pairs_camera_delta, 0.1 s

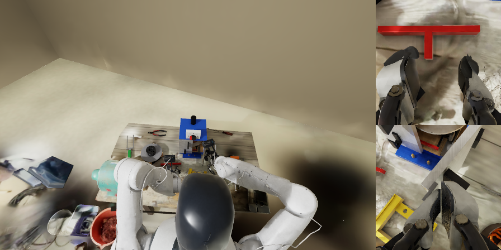R 124 184 1057, -32 -15 94, 92 -29 27, 0. L -102 293 1114, -7 -12 99, 100 -4 7, 39. Camera 1106, 2 -65 -76

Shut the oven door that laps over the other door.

R: position x=-23 y=-1 z=+5 rotation rx=+1.2 ry=+3.7 rz=+4.8 | L: position x=-15 y=+18 z=+5 rotation rx=-1.2 ry=+0.6 rz=+0.2 grip=+1
